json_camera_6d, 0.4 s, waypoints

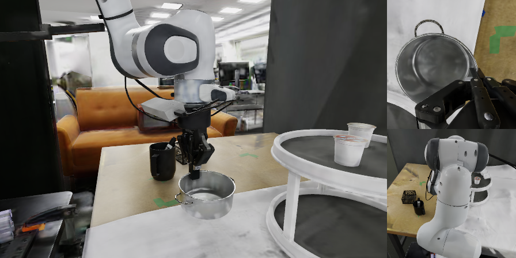R 1 104 572, 0 97 23, -50 -20 84, 4. Camera 331, 0 -97 -23
{"arm": {"position": [0.001, 0.104, 0.572], "rotation": [-0.868, 0.113, -0.483, -0.496, -0.202, 0.845], "gripper": 0.004}}

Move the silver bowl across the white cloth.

{"arm": {"position": [-0.011, 0.136, 0.457], "rotation": [-0.946, 0.071, -0.317, -0.324, -0.179, 0.929], "gripper": 0.000}}
